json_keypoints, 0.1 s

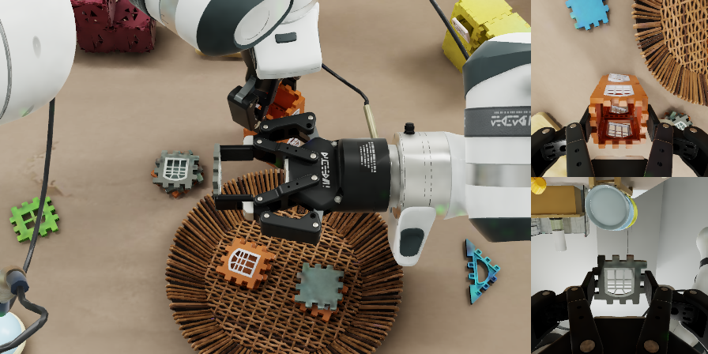R 390 59 186, -5 100 -1, -100 -5 0, 54. L 548 15 82, 0 0 -100, -84 55 0, 61. Camera -7 2 867, 50 2 -86, 4 -100 0
{"right": {"points": [395.4, -61.1, 187.2, 426.6, 60.5, 186.3, 352.9, 57.0, 186.4]}, "left": {"points": [548.3, 14.8, 201.7, 514.0, 37.5, 81.9, 582.1, -7.3, 81.6]}}

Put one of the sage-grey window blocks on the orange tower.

{"right": {"points": [395.4, -61.1, 187.3, 406.8, 59.6, 186.3, 372.8, 58.0, 186.4]}, "left": {"points": [548.3, 14.8, 201.7, 515.5, 36.6, 81.8, 580.7, -6.3, 81.5]}}
